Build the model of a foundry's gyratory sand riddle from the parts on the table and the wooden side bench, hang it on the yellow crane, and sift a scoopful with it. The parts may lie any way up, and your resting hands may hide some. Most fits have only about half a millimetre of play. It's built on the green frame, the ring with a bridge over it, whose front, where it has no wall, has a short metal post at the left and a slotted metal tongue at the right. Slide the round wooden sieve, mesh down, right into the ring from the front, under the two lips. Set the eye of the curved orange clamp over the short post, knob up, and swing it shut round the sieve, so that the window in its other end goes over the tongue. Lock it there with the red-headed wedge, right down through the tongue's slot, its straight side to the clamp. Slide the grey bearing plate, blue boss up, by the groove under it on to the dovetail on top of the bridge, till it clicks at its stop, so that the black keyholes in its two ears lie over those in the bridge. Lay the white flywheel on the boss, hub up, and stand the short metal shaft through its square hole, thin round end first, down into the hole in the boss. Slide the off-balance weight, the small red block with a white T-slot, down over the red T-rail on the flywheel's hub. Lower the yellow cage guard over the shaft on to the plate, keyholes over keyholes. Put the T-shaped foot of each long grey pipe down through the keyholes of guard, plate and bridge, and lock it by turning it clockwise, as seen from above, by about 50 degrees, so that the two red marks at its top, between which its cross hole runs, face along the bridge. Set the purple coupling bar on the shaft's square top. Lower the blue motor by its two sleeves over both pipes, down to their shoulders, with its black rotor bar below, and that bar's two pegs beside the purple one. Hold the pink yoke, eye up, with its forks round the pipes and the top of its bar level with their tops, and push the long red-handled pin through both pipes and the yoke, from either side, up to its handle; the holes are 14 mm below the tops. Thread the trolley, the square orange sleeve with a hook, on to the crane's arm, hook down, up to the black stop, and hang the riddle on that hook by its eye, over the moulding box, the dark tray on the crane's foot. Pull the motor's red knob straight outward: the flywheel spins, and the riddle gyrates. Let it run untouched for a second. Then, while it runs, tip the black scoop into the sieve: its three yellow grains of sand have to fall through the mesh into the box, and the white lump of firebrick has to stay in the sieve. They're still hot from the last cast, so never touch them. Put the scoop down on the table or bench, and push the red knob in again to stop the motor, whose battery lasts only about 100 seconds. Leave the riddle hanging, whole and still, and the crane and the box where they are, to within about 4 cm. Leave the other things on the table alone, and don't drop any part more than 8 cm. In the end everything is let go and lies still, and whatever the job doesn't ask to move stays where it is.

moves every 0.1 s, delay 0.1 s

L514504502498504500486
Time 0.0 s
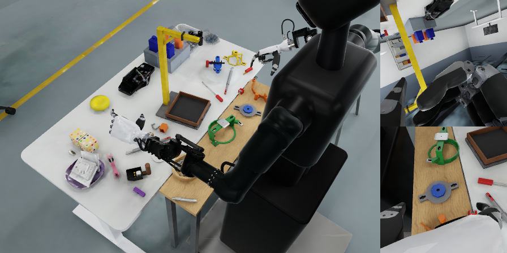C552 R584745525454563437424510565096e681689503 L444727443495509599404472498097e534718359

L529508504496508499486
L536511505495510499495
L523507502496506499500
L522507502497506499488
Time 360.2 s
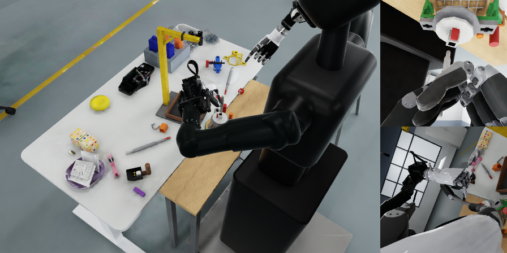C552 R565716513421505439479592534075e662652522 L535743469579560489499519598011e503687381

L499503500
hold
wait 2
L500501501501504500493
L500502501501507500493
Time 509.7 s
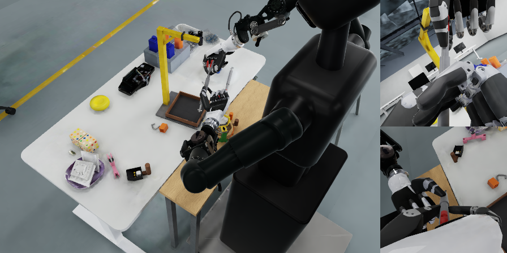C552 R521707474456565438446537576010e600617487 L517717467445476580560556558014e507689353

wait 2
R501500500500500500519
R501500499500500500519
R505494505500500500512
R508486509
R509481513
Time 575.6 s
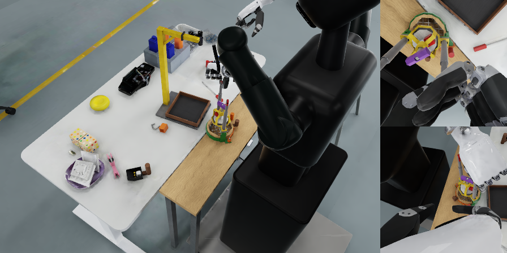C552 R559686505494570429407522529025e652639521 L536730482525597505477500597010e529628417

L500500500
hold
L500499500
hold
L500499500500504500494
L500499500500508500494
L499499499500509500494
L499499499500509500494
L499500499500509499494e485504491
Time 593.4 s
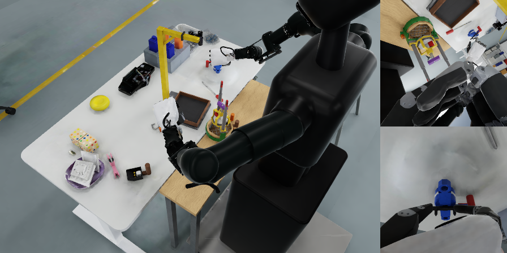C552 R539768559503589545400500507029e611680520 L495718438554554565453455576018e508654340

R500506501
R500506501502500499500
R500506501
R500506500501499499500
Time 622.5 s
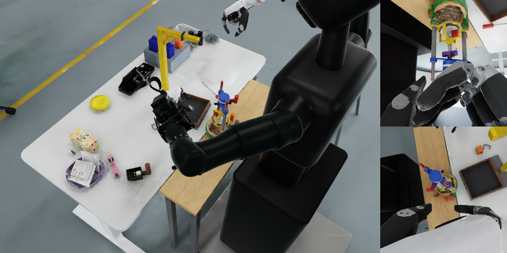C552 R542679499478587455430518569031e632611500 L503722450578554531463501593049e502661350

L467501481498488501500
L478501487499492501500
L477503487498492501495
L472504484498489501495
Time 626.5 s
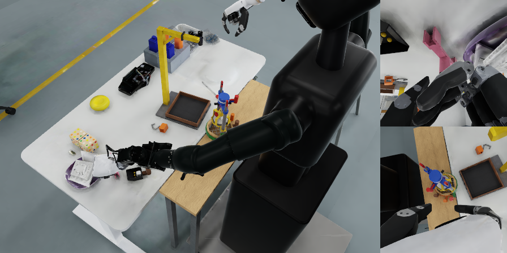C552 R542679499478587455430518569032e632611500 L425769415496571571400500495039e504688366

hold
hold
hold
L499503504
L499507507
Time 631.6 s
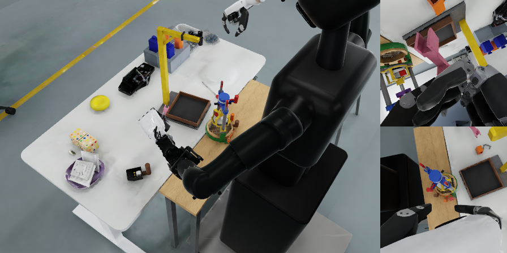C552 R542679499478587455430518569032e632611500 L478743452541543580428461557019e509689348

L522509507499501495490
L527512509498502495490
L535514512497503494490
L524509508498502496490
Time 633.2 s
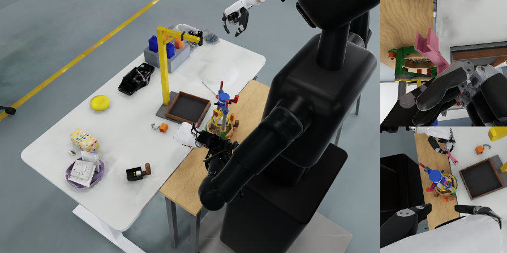C552 R542679499478587455430518569032e632611500 L508763448533561572412493547019e522704347

L497509480494490498490e562530490
L497507484496493498490
L499504490497495499490
L498503492497496500490e526509502
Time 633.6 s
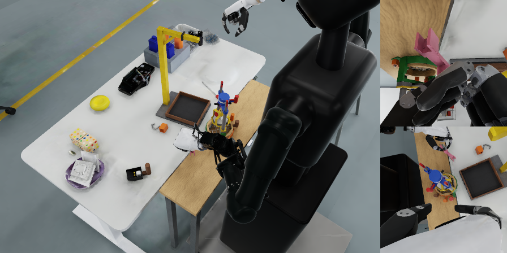C552 R542679499478587455430518569032e632611500 L506765442526567569408497538019e541714344

L500504492498496499490
L499503493499497499490
L499504495499498499490
L499506497e520507506
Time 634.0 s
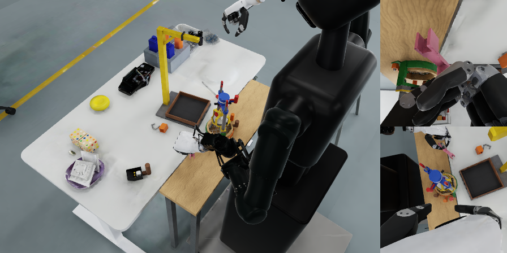C552 R542679499478587455430518569032e632611500 L506767439523569569406498534019e549717345

L499509497498499500490e524508508
L502511497
L501509499
L500506500
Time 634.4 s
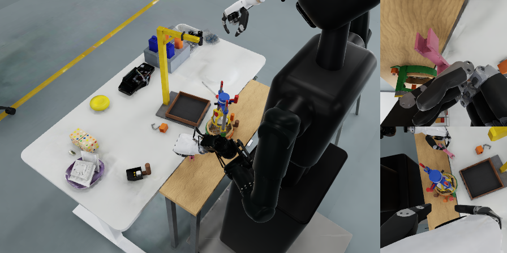C552 R542679499478587455430518569032e632611500 L505770438523570568406498533019e554719347

L501506500e509503504
L501506501e510503504
L501507499
L500504499
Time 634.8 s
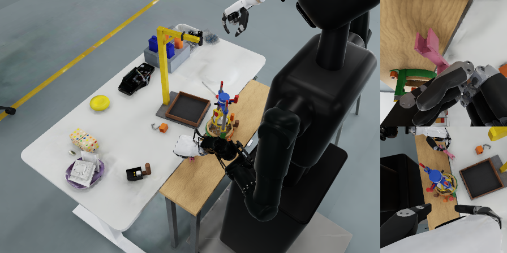C552 R542679499478587455430518569032e632611500 L505772438523570568406498533019e556719348

hold
hold
hold
L500503500
L500506500500499501490
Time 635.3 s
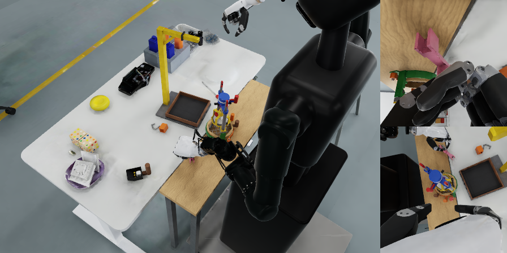C552 R542679499478587455430518569032e632611500 L505773438523570568406499533019e556719348

L501505500
L502505500
L501506500499500501490
L501505500
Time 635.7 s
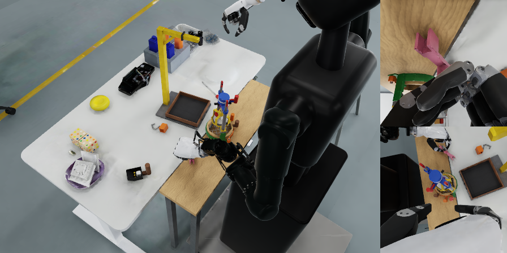C552 R542679499478587455430518569032e632611500 L505775438521571568405497532019e557720348

L500500500
L500500500
hold
hold
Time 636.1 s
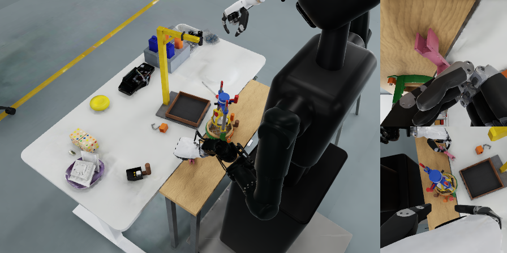C552 R542679499478587455430518569032e632611500 L505775438521571567405497532019e557720349

hold
L500500500500500500515
L500500500500500500515
L500500500500500500513
hold
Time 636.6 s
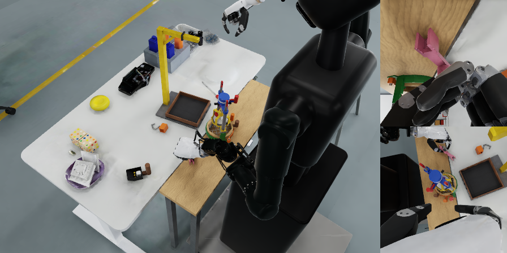C552 R542679499478587455430518569032e632611500 L505775438521571567405497532024e557720349

hold
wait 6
L498493493
L496486486
L494483482
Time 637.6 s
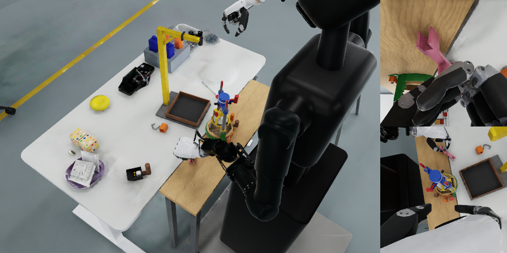C552 R542679499478587455430518569032e632611500 L505774437521571568406497533025e557719347

L494483482
L496490489
L499497495e506500498
Le506501501
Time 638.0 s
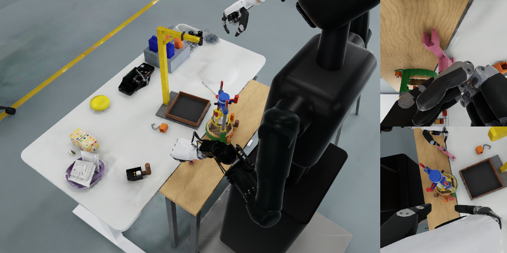C552 R542679499478587455430518569032e632611500 L503768432521571567405497532025e557717342

hold
hold
hold
L489489490502508498500
L478479479504515496500
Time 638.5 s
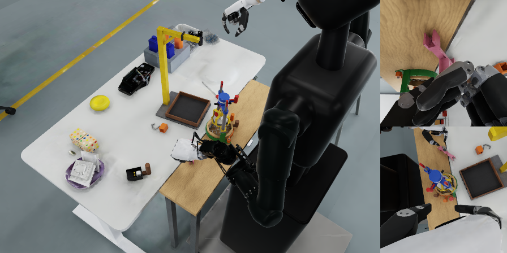C552 R542679499478587455430518569032e632611500 L503768431524570568406498535025e556716341

L470477473503517498505
L474482478503517498505
L479490485502517498505
L484495490502517497500
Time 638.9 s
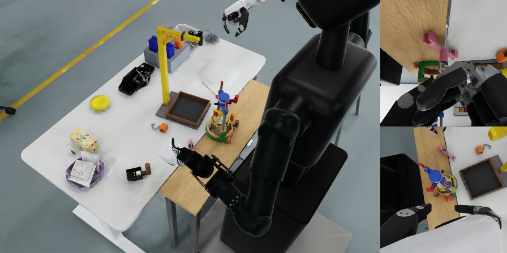C552 R542679499478587455430518569032e632611500 L495760423544564563418500557028e544706332

L491504499503517496500
L496511506503517496500
L503519514503517496500
L505521518503514497500
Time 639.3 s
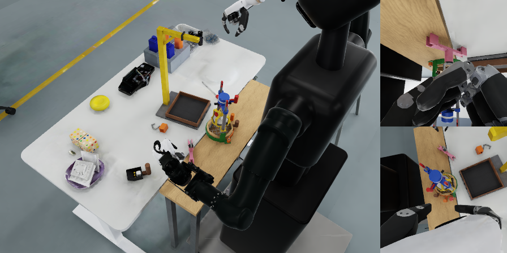C552 R542679499478587455430518569032e632611500 L493762424563557552435501576029e533703335

L506516516503510497500
L505512513502507498500
L504512511501506499500
L505511511501505499500
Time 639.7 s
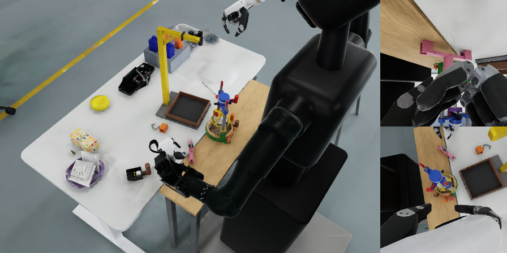C552 R542679499478587455430518569032e632611500 L496769430572553545447501585029e527706343

L503509509501504499500
L503507507501504499500
L502505506501503499500
L502505505501502499500e491497507
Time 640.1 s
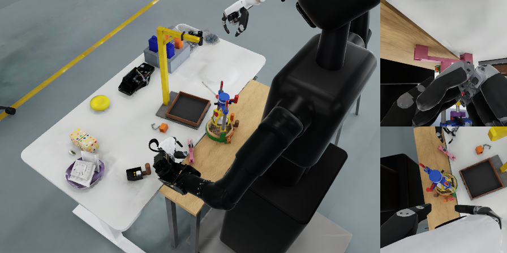C552 R542679499478587455430518569032e632611500 L497772433575551541452500588029e524707349

L502505505501502500500e491496506
L501507502500503500500
L501505503
L501502503
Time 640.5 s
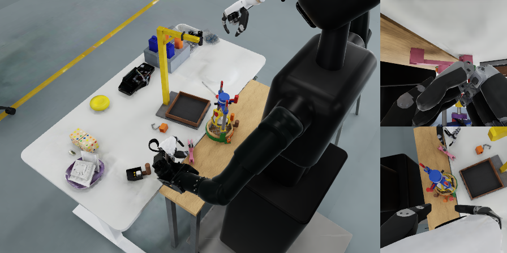C552 R542679499478587455430518569032e632611500 L498774435577550539455500589029e522707351

hold
hold
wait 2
L504503501
L508506503
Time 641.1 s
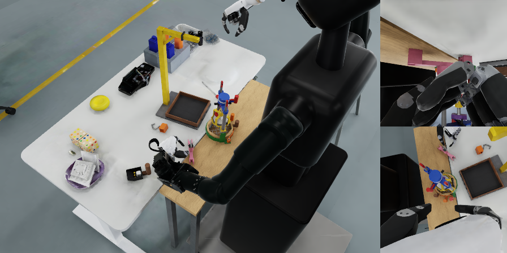C552 R542679499478587455430518569032e632611500 L499775435577550539455500589029e522707352

L512507504
L512507504
L511507504
L511507505e499500501
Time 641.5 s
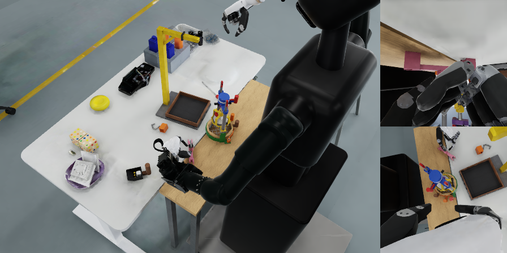C552 R542679499478587455430518569032e632611500 L503777437577550539455500589029e524708352

L507504503500501500468e497498500
L502502500499501501468
L498500499500500501485
L499500499500500500485
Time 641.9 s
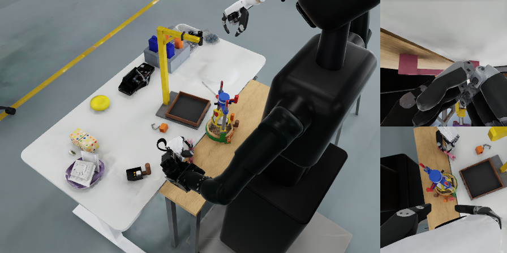C552 R542679499478587455430518569033e632611500 L505779438577550539456500590019e523708352

L500500499500500500485
L500490499
L500481499
L499476500
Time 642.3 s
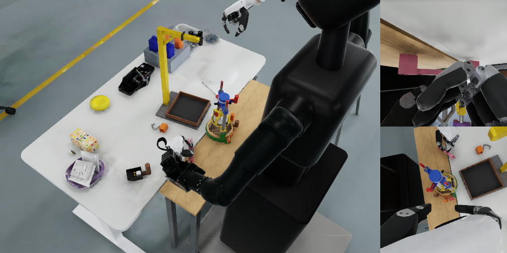C552 R542679499478587455430518569033e632611500 L505776438577550538456500590019e523708351

L500475500
L500485500
L500495499
hold
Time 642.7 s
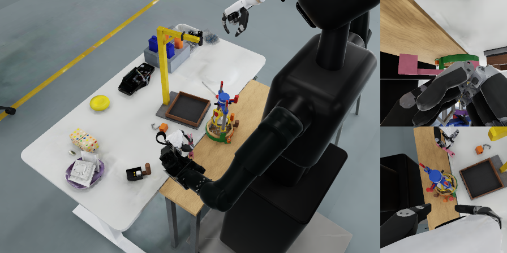C552 R542679499478587455430518569033e632611500 L505769438577550538456499590019e523705347

hold
hold
L505478505
L512456510
L515445514
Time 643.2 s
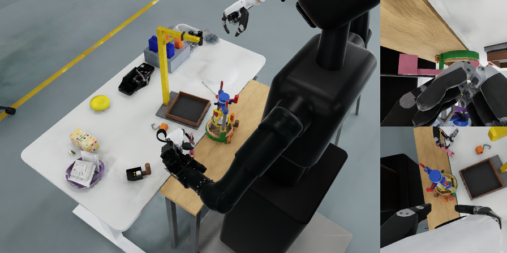C552 R542679499478587455430518569033e632611500 L506763439577550539455500589019e523703345

L516446513
L515446514
L516446514501500502490
L516447516
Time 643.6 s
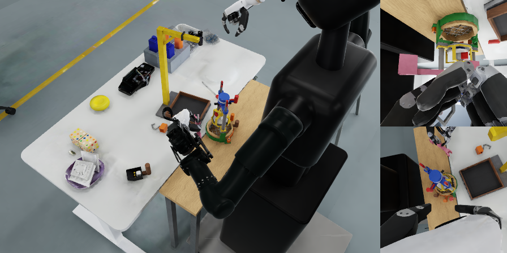C552 R542679499478587455430518569033e632611500 L513741445577550539455500589019e521700341

L517447517
L519448520
L523449523
L528456528502500502490
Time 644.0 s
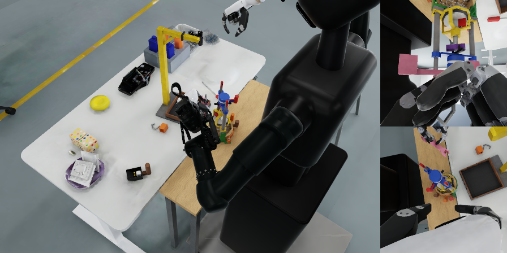C552 R542679499478587455430518569033e632611500 L520721452577550539454501589019e517699346

L532463533
L529479527e474478526
L519493519e477471513
L512501512
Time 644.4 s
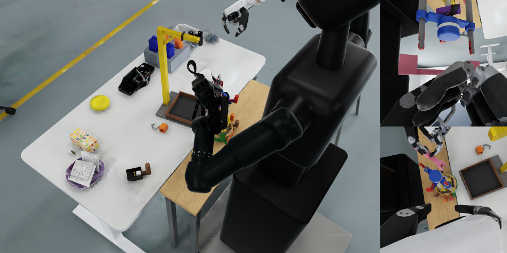C552 R542679499478587455430518569033e632611500 L531709463576550541454498589019e509695358

L510501509
L508500508e489482507
L508500507e490481506
L505500506
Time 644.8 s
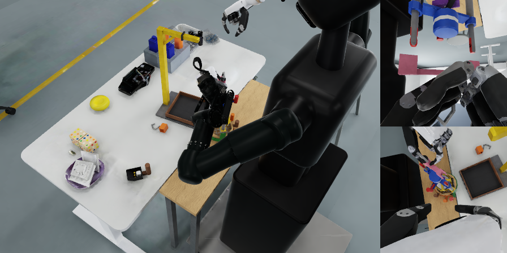C552 R542679499478587455430518569033e632611500 L535710466576551540454499589019e504688361

L505500505
L506500506501499500490e494487507
L505500506e492482507
L503500503
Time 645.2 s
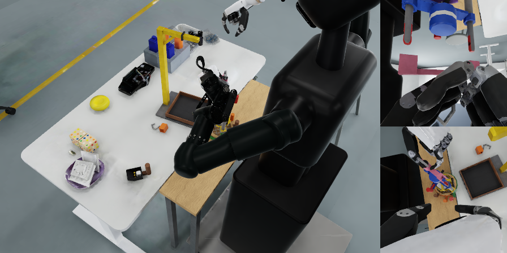C552 R542679499478587455430518569033e632611500 L537710468576551541453498588019e502684364

L501499501
hold
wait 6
R500506501501497500500
R500512502502494501500
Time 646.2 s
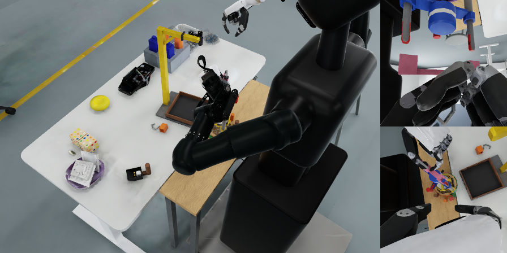C552 R542679499478587455430518569033e632611500 L538710469576551541453498588019e501682364

R501517503502494500500
R502517503502494500500e497499498
R501516503502494500500e497499497
R500513500503493501500
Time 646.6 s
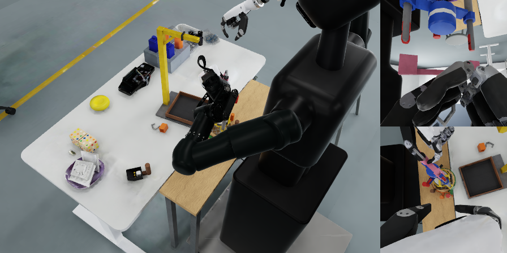C552 R542685500481588456424515563033e631612502 L538710469576551541453498588019e501682364

R500515502502493501500
R502517503502493500500
R501516503502494500500
R501516502501494500500
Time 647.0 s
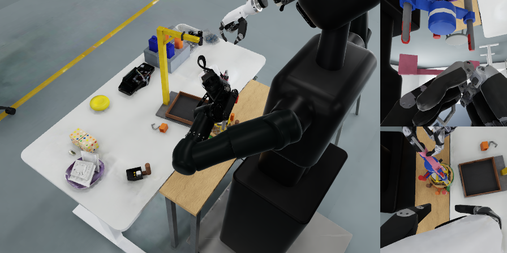C552 R541690501484590459417511555033e630613503 L538710469576551541453498588019e501682364

R501511502501496500500
R501511502501496500500
R501513502502495500500
R502517503501494499500
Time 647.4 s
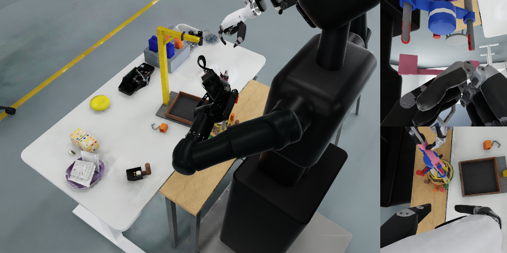C552 R541694502487591460413509549033e629615505 L538710469576551541453498588019e501682364

R501517502501493500500
R500516504502494500500
R501512502501496500500
R501512502501496500496
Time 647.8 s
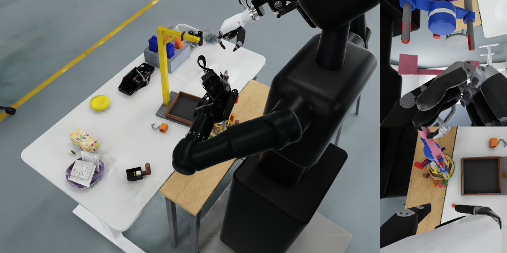C552 R541700503490592462409507541033e627617507 L538710469576551541453498588019e501682364

R501514502502495500500
R501517502502495500500
R501517502502494500500e496510509
R502517502502494500500e496511510
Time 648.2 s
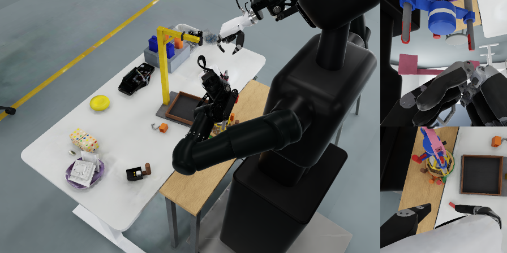C552 R541705504492593464406505534033e625619509 L538710469576551541453498588019e501682364

R501513503500496500500
R501513503500496500500
R500515503502495500500
R501517502502494500500
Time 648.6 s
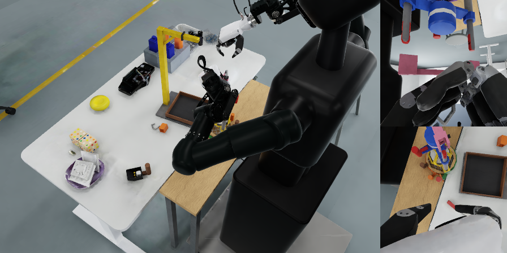C552 R541710505494594466404503526033e624623512 L538710469576551541453498588019e501682364

R501517502502494500500
R501517503502495500500
R501515502501495500500
R501515502501495500500
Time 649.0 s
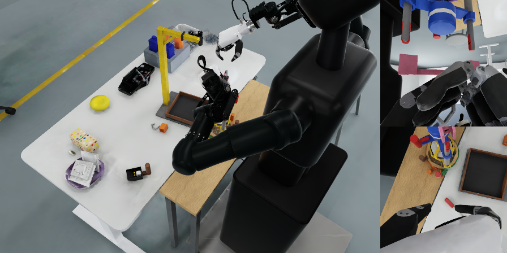C552 R541716506496595468402502518033e621626513 L538710469576551541453498588019e501682364

R501516503502495500500
R501517502502494500500
R501517502502494500500
R501517503502495500500
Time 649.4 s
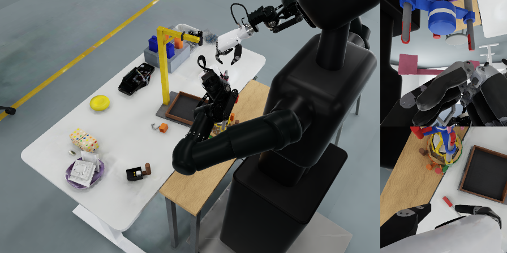C552 R541722507497596471400500510033e618629515 L538710469576551541453498588019e501682364

R501517502501495500500e496513507
R501511501501497499500e499510506
R502511502501497499500
R500513503501495501500
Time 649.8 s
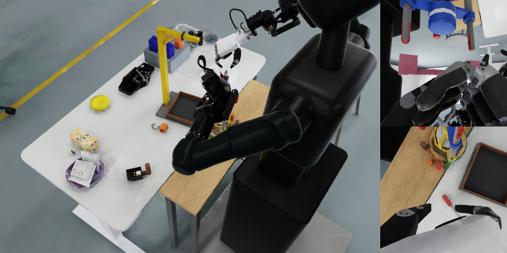C552 R541727507499596473400500503033e617633517 L538710469576551541453498588019e501682364

R501517502501495500500
R502518502502495500500
R501517502502495500500
R501517502501495500500
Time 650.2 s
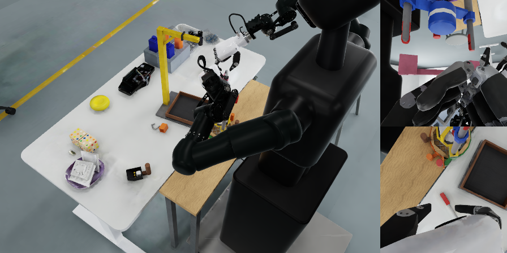C552 R541732509500597476400499496033e614636518 L538710469576551541453498588019e501682364

R501513501501496500500
R502514501501496500500
R501515501502495500500
R501517502502495499500
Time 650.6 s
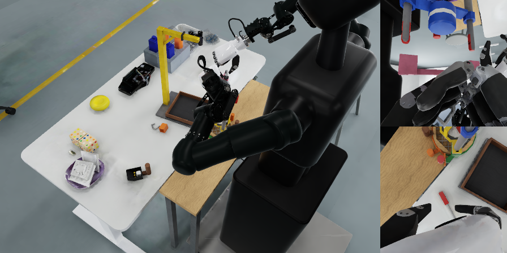C552 R541737509500598478401498489033e612640518 L538710469576551541453498588019e501682364

R501516501502495500500
R501517502502495500500
R501517502501495500500
R501515501501496500500e500515505
